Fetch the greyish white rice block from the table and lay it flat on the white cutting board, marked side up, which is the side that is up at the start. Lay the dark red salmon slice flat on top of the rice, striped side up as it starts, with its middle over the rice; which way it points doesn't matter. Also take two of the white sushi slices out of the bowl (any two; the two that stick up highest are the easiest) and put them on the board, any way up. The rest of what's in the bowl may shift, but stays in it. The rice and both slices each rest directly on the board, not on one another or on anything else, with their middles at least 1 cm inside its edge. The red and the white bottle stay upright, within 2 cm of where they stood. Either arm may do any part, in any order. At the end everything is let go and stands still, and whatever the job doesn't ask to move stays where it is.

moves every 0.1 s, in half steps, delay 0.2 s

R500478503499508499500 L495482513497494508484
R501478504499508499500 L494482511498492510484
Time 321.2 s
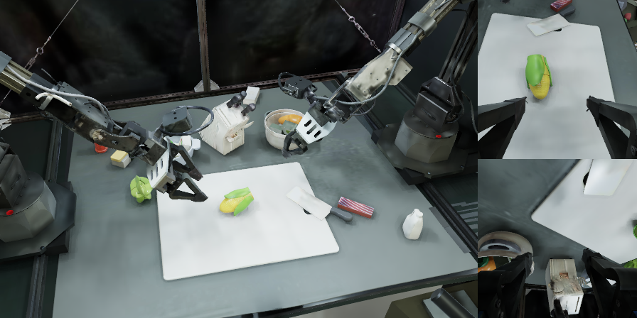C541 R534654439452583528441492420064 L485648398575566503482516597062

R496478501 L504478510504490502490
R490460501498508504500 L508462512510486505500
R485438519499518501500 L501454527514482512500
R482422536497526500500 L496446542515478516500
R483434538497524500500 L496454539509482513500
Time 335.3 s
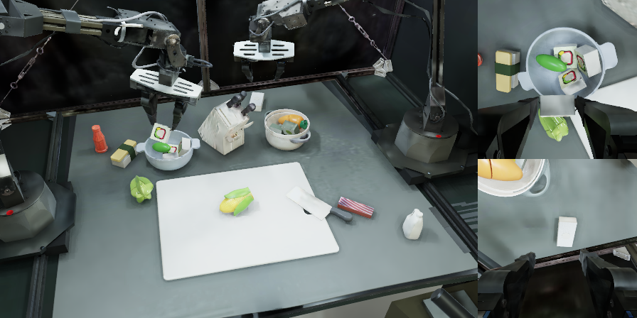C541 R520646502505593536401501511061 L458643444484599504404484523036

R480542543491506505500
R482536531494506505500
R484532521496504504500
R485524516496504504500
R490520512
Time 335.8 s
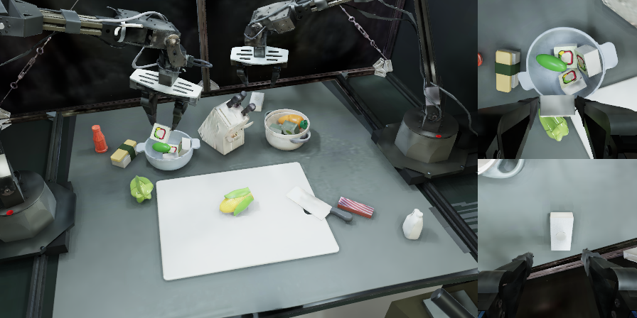C541 R518656510505595530401500516062 L458643444484599504404484523036

R493518510
R491514508
R496516507
R497516506
R500518506
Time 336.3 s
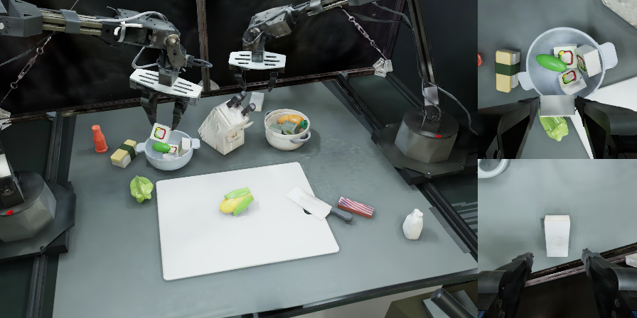C541 R517659511504596529401499516062 L458643444484599504404484523036

R503518506
R503512506
R504508504
R506506503
R506506503
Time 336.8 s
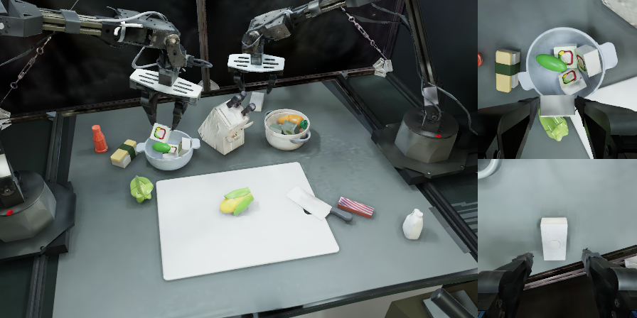C541 R516661511503596529401498516062 L458643444484599504404484523036

R504506504
R504506504
R504506504
R503504506
R503504506
R503504503
R501504501
R501504501
R501504501
R501504501
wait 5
R503512503
R504522504500500497500
R506520503
R504518499
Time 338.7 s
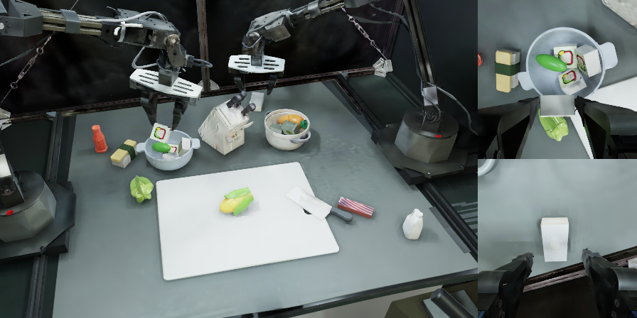C541 R516663512504596529401499517062 L458643444484599504404484523036

R501518499
R501520499
R503520497
R503514497
R501514499
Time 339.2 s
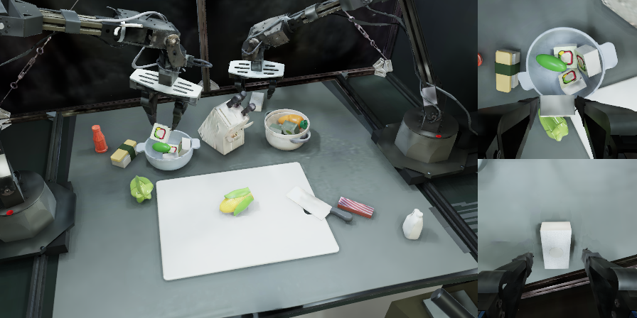C541 R517667513505596529401500517062 L458643444484599504404484523036

R503514497
R503514497
R501510499
R503506497
R503504497
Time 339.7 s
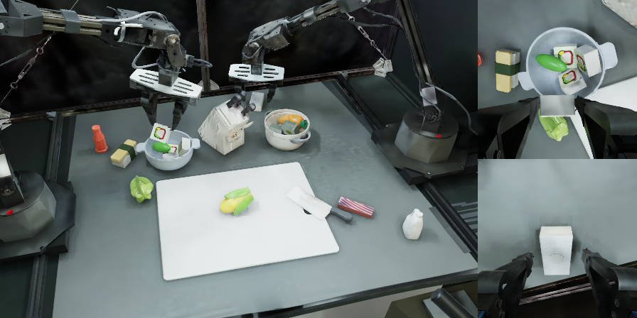C541 R517669513505596529401500517062 L458643444484599504404484523036

hold
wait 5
R499500499500500500464
R499500499500500500464
R499500499500500500477
R499500499500500500491
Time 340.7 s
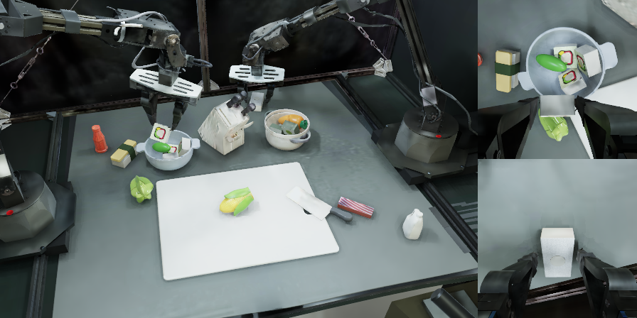C541 R517670512505596529401500517036 L458643444484599504404484523036

R499500499500500500491
R499500499500500500491
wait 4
R499476499 L501482501
R500454497 L504462502
R499426490 L510460499
R493402487501498507490 L516466499
R491398487501498507490 L519476496
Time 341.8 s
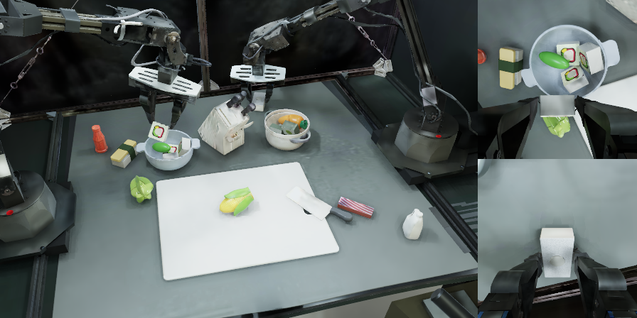C541 R519667512508596528402503518036 L458640443482598503404482523036

R492404471501496507490 L525496480
R497408456503494506490 L534514463
R500410445503492506490 L538526450503502497490
R503438459501494504490 L525524463
R509454451500490503490 L523530460
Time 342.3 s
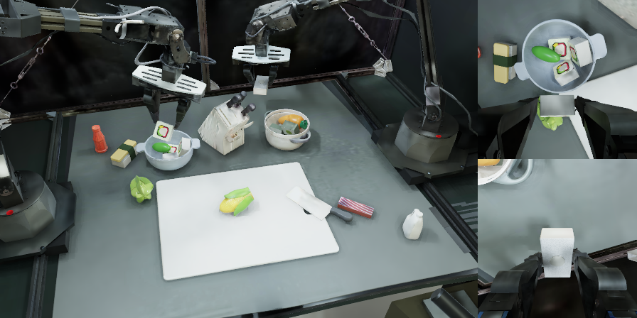C541 R520650506506596529401501516036 L463640438484599504404484523036

R513458441500486503490 L524538456
R515450426500480503490 L530546447500502503490
R508464441500484503490 L521534461
R509472439500484503490 L517538465
R514478433500484503490 L518544467
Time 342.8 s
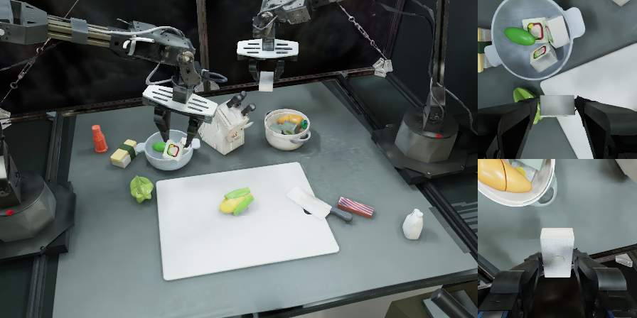C541 R523642493502596529400501507036 L469647428484599505405483525036

R517474418500480503490 L524552458
R509480439501484501490 L517538468500502503490
R508486438501484501490 L509538478
R512490431501484501490 L503544489
R514490416500482503490 L505550490
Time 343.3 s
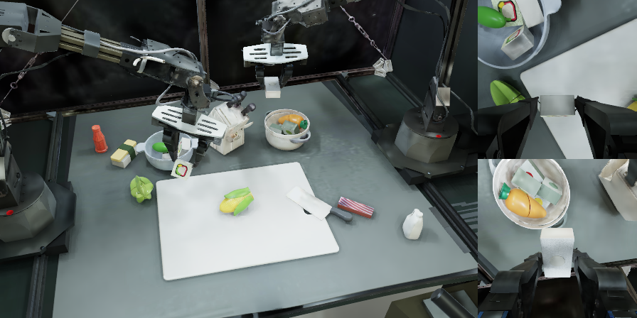C541 R526640482500596529400501497036 L472653422484599505405483526036

R508492438500486503490 L503538492
R508496438499486501490 L500532494
R509502434500484500490 L499532499
R511504415500480500490 L499536499
R506500437500484503490 L497526500
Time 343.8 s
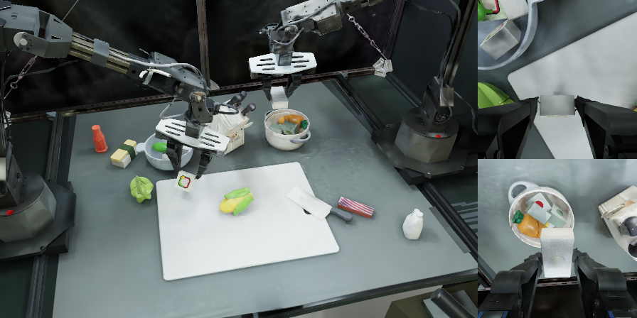C541 R528640468497596529401501486036 L473661420484599505405483526036

R506502439500484503490 L497516500
R508506435500484503490 L496510498
R508512418501480501490 L497508500
R505506438500486500490 L497506500
R505508438500486500490 L497504500
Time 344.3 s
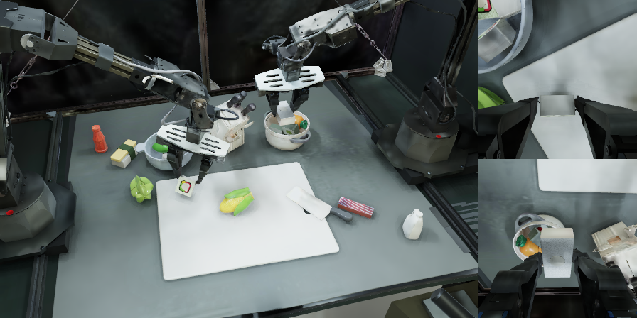C541 R530642453493596529403500474036 L473663420484599505405483526036

R506514437500484500490 L499504499
R507520420500480500490 L499504499
R505516438500484500490 L499504499
R505520441501486499490 L499504499
R505524435501484499490 L499504499
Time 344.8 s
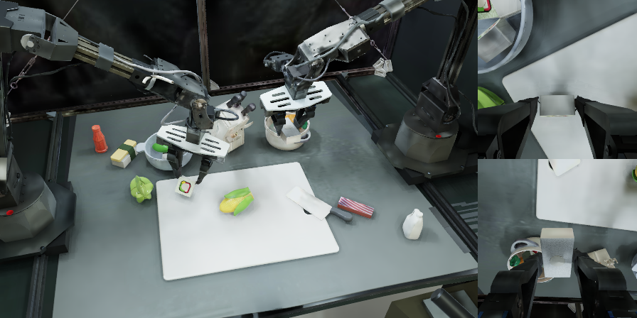C541 R531644438488596527407499463036 L473663420484599505405483526036

R505530421501480499490 L499504499
R505522438501484499490 L497504500
R503524442501486499490 L497504500
R499528435500484500490 L497504500
R498530419500480500490 L499504499
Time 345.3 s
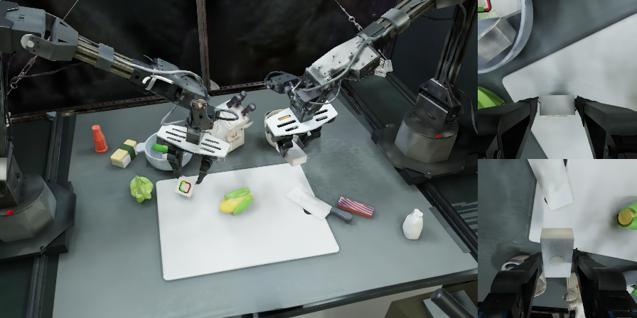C541 R532649426486595527411500455036 L473663420484599506405483525036

R495518436500484500490 L497504500
R494518438499486501490
R491522432499484501490 L497504500
R491528418499480501490 L497504500
R494520435499484501490 L497504500
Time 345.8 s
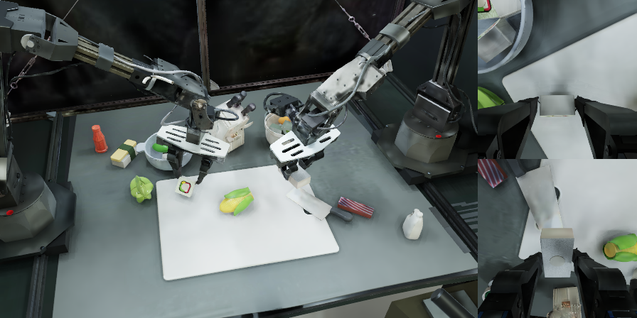C541 R533655414484595525416501445036 L473663420484599506405483525036

R492520436499488501490
R491524435499492501490
R491528429499492501490
R492520439499492501490 L497504500
R492518450499494501490
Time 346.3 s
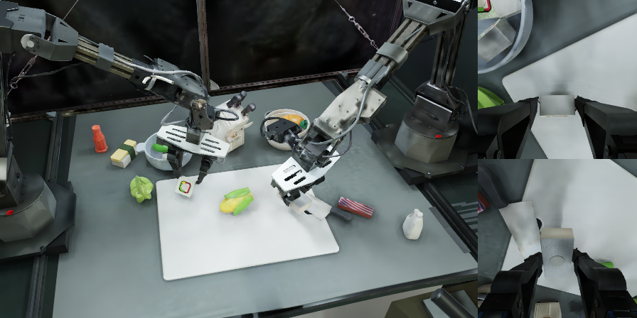C541 R532661401482596524421501438036 L473663420484599506405483525036

R491516459
R494516464
R493512469
R495512477
R495512483
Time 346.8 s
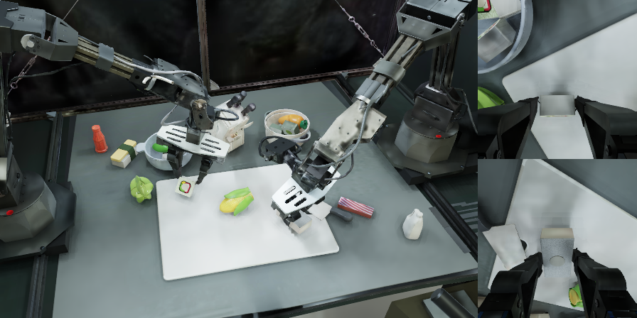C541 R531665394482596523423501437036 L473663420484599506405483525036

R496510487
R498510489
R496510490 L497504500
R499512490
R500508492
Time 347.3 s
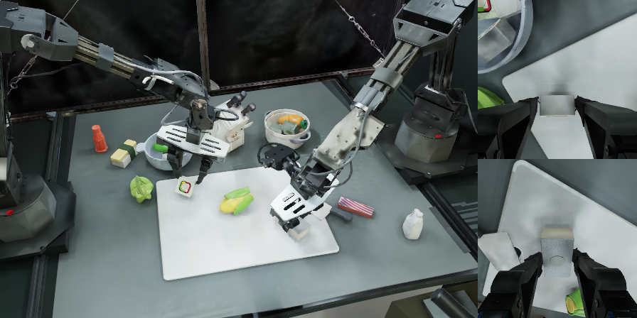C541 R531668393482596523423500437036 L473663420484599506405483525036

R500504492
R502500493 L497504500
R502500493 L497504500
R502500493
R503500494 L499504499
R502500493
R503500494
R503500494
R502500493
R503500494
R503500494
R502500493
R502500493
R502500493
R502500493
R502500493
R502500493
R502500493
R503500494
R502500493
R500500492
R503500494
R502500493
R503500494
R503500494500498500528 L499502499500502500522
R502500493500498500528 L499502499500502500522
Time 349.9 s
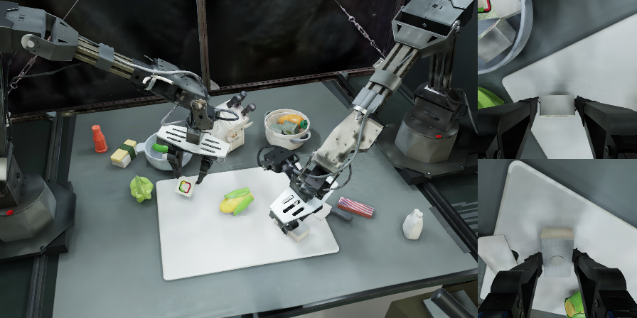C541 R530669393481596523423500437036 L473664420484598506405483526036

R503500494500498500519 L499500499500502500516
R503500494
R502500493
R503500494
R503500494
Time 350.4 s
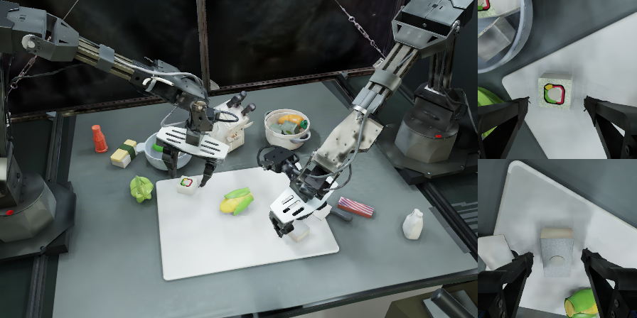C541 R530669392481596523423500437062 L473664420483598506405482526057

R503488494 L501474501
R503474494 L501452501
R506454495501496501500 L504436507502516496500
R506436492500494503500 L509430513506532492500
R514428495498490504490 L508436520506540489489
R523430498497486506490 L506442524506542489489
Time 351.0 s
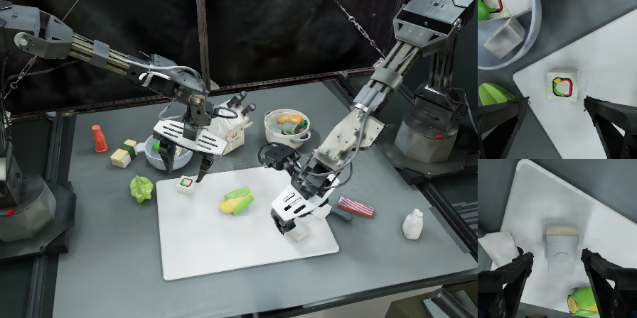C541 R532665394482595525423502436062 L471658421482598507408481534057

R544442509498482504494 L500450533507544490493
R559452516501480504500 L493458539507542490500
R570464522503480503500 L487466542506540492500
R577474524501478504500 L486470546505538490500
R555484517503484503500 L490480536504524493500
